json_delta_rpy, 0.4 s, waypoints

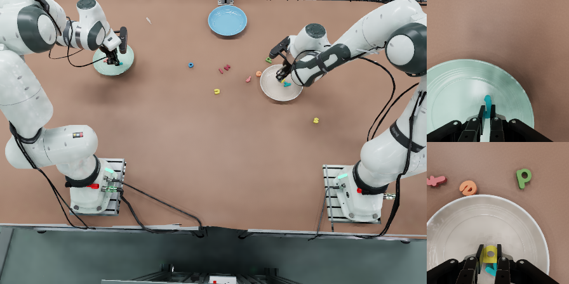R 478 -258 35, 12 13 -98, 71 -70 -1, 22. L 552 521 35, 1 -1 -100, -100 -8 -1, 12. Camera -295 28 1174, 37 2 -93, 2 -100 -1

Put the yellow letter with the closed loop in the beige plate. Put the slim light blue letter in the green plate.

{"right": {"position": {"x": 14.8, "y": 15.8, "z": -5.6}, "rotation": {"roll": 0.6, "pitch": -1.3, "yaw": 1.2}, "grip": 0.00}, "left": {"position": {"x": 1.9, "y": 6.4, "z": -12.9}, "rotation": {"roll": 0.7, "pitch": 0.2, "yaw": -1.3}, "grip": 0.00}}
